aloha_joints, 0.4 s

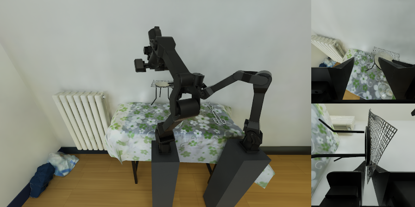R joints 47 101 56 47 -9 -89, 338 173 251, 56 83 3, -1 -2 100, 6. L joints 17 56 83 -61 1 0, 254 303 367, 80 23 -56, 27 -96 0, 60. Camera -411 289 520, 87 -2 -49, -3 -100 0
[0.291, 0.977, 1.444, -1.058, 0.010, 0.008, 0.70, 0.828, 1.771, 0.974, 0.825, -0.150, -1.561, 0.07]

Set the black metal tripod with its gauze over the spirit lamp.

[0.291, 0.977, 1.444, -1.058, 0.010, 0.008, 0.70, 0.795, 1.498, 0.621, 0.898, -0.163, -1.565, 0.00]
